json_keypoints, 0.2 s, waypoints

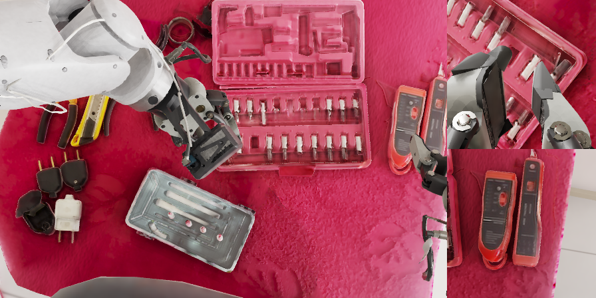R 450 -230 163, 80 15 -59, 18 -98 0, 121. L 384 59 74, -11 -68 -72, -74 54 -40, 12. Camera 197 8 956, 19 6 -98, 29 -96 0
{"right": {"points": [354.0, -247.8, 233.3, 437.0, -161.1, 163.0, 462.3, -299.4, 162.9]}, "left": {"points": [397.0, 141.1, 161.1, 372.3, 68.0, 67.9, 396.1, 50.6, 80.7]}}

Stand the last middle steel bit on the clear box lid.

{"left": {"points": [416.5, 111.0, 162.3, 397.7, 50.8, 59.0, 418.5, 30.3, 72.1]}}
